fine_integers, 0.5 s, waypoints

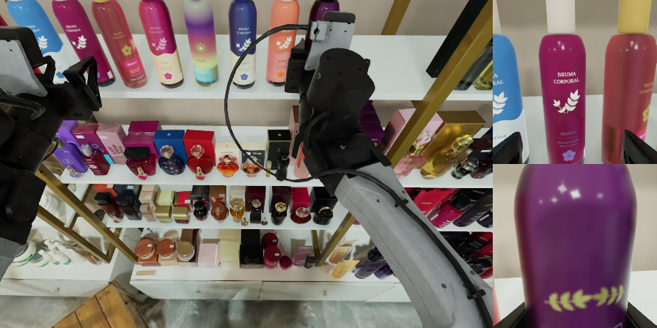R 498 -146 387, 98 -11 15, -11 -99 1, 49. L 415 263 397, 99 -3 13, -3 -100 1, 67. Camera 43 -21 616, 62 0 -78, 1 -100 0
49786,-14586,38663,19857,-1037,23181,4918,41524,26309,39719,20499,-235,23393,6672

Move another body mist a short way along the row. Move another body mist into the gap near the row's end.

49442,-14599,38619,19959,-1048,23015,6024,41473,26883,40368,20545,-19,23562,6736
